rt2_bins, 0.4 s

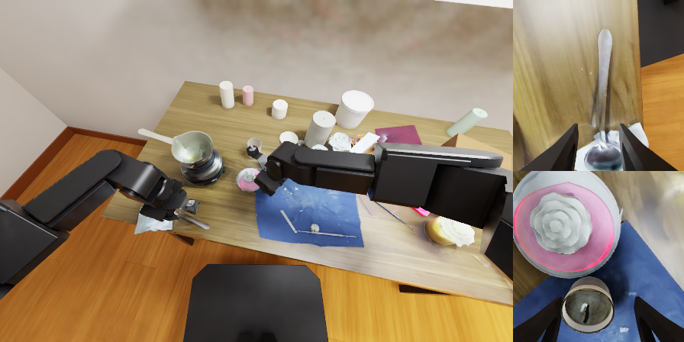R 495 -29 28, 10 10 -99, 75 -66 1, 63. L 393 232 47, -5 -17 -98, -95 32 0, 35. Base. Camera 216 27 579, 51 -2 -86, 1 -100 2

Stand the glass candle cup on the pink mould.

0 124 133 124 128 130 129 92 128 128 128 128 128 128 163 128 128 128
